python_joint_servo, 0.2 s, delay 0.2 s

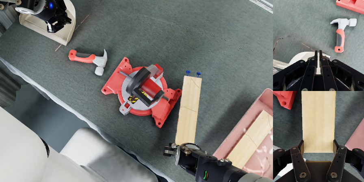R joints -92 -42 145 -115 -27 33 12, 304 -254 88, 15 6 -99, 41 -91 1, 61. L joints -61 61 -77 -91 -34 -29 -49, 446 314 182, 33 -17 -93, -87 -42 -24, 6. Camera 138 -179 1102, 24 16 -96, 56 -83 0
right.servo_j([-1.612, -0.726, 2.529, -2.013, -0.467, 0.581, 0.217])
right.gripper.move(0.061)
left.servo_j([-1.068, 1.060, -1.344, -1.584, -0.600, -0.498, -0.853])
left.gripper.move(0.006)

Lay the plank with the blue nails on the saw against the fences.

right.servo_j([-1.706, -0.748, 2.670, -2.089, -0.275, 0.473, 0.256])
right.gripper.move(0.020)
left.servo_j([-1.080, 1.081, -1.296, -1.651, -0.417, -0.490, -0.832])
left.gripper.move(0.000)
